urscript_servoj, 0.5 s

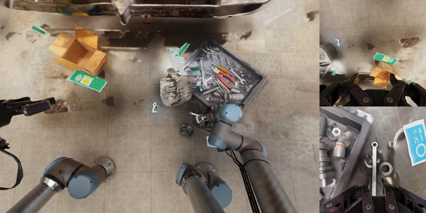R joints 69 -91 140 -139 -90 -95, 374 -330 25, 0 0 -100, -97 25 0, 35. L joints 72 -126 111 -103 -82 -16, 377 386 426, 49 -2 -87, -1 100 -2, 87. Camera 309 -42 814, 16 3 -99, 5 -100 -2
servoj([1.2083, -1.5868, 2.4444, -2.4256, -1.5787, -1.6642]) # right
rq_move(153) # right
servoj([1.2536, -2.1984, 1.9316, -1.7914, -1.4320, -0.2835]) # left
rq_move(1) # left

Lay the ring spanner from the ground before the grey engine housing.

servoj([1.2062, -1.5628, 2.4479, -2.4531, -1.5787, -1.6663]) # right
rq_move(168) # right
